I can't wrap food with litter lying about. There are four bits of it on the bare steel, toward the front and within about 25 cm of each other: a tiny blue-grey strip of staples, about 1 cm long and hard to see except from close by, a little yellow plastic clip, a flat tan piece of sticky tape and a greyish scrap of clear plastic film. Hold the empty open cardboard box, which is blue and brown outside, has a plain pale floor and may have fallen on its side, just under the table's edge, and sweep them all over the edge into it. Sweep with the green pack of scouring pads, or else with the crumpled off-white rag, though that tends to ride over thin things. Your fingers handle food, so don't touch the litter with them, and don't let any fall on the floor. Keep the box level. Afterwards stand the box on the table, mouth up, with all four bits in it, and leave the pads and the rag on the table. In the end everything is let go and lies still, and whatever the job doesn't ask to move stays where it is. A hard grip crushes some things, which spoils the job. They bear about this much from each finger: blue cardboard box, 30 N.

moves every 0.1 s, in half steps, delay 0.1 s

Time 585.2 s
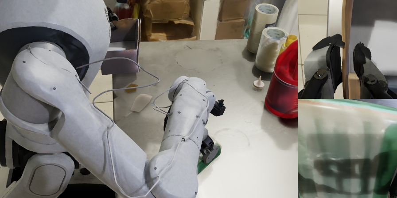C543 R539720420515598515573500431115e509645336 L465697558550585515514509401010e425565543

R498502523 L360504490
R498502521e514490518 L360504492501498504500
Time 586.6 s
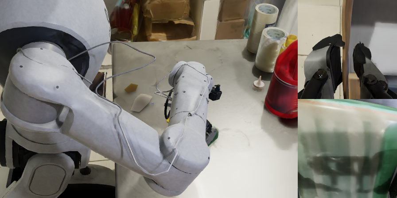C543 R539720436514598516576500434115e516643351 L437748532548586516514510402010e435627556

R496502521500498500490 L565500426e503516495
R496502521 L569496424e503518495
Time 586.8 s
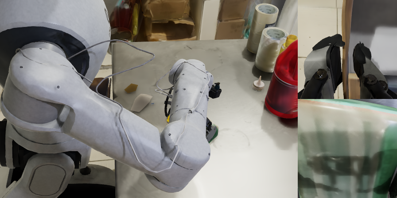C543 R539720438514598516576500435115e516643353 L443749526548586516514511402010e436630555

R497506519 L567494422
R499508515498498500490 L566496420
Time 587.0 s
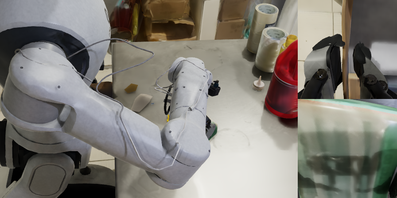C543 R539720440514598516576500435114e516643355 L449748519548586516514511402010e437632555

R498508511 L555496437
R497508507 L540496454
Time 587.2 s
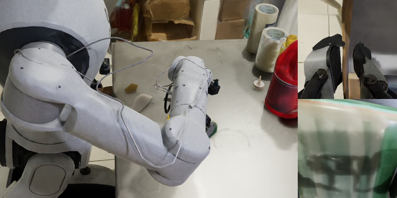C543 R539720442514598516576499435114e516644356 L456748512549586516514510402010e439635554

R498506502 L518498476
R498504498e504492499 L508498486
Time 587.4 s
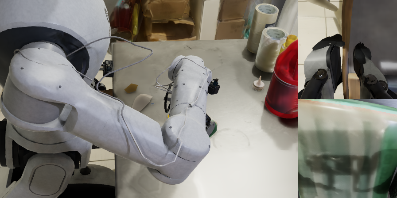C543 R539720442514598516576499436114e517643357 L458748510549586515514510401010e439636553

R498504498 L499500496
R498504498 L499500494
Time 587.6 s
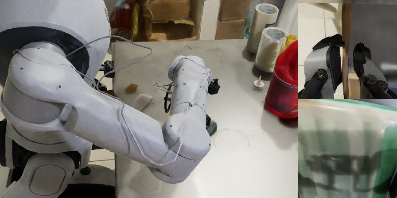C543 R539720442514598516577499436114e517643357 L458748510549586516514510402010e440636553

R498504498 L499500494
R498504498 L499500496
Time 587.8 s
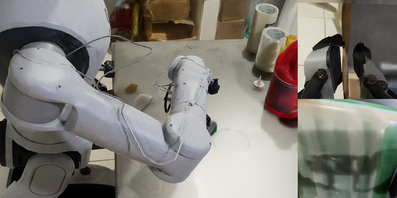C543 R539720442514598516577499436114e517643357 L458748510549586515514510401010e440636553

R498504498
R498504498
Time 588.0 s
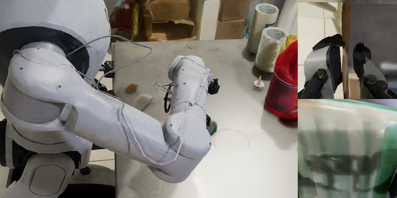C543 R539720442514598516577499436114e517643357 L458748509549586515514509401010e440636553

R498504498
R490504510500492502490
R482504522500486502490
R467504539500478502490
